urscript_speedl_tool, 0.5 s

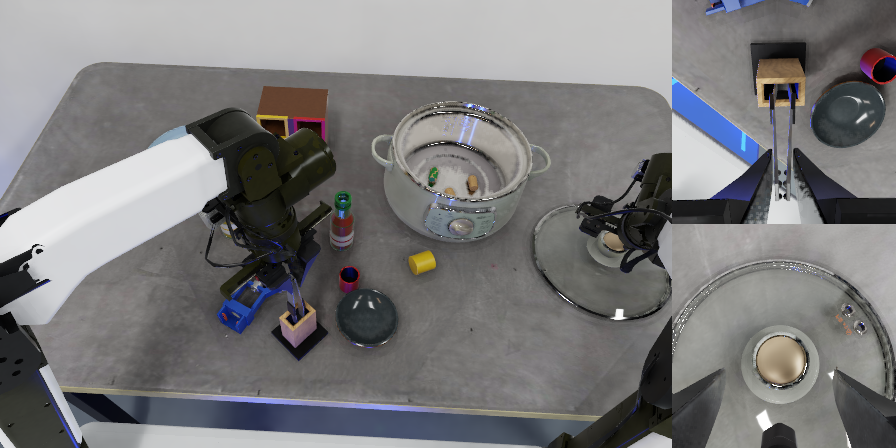R 464 630 432, 30 84 46, 84 0 -54, 66. L -50 557 303, 14 99 -9, 71 -4 71, 10. Camera 726, 1 81 58, 100 -1 0

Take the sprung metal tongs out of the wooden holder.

speedl(in_tool([-0.029, -0.040, -0.078, 0.32, -0.17, -0.53]), a=5) # right
rq_move(114) # right
speedl(in_tool([-0.016, 0.012, -0.056, -0.26, -0.19, -0.16]), a=5) # left
rq_move(255) # left
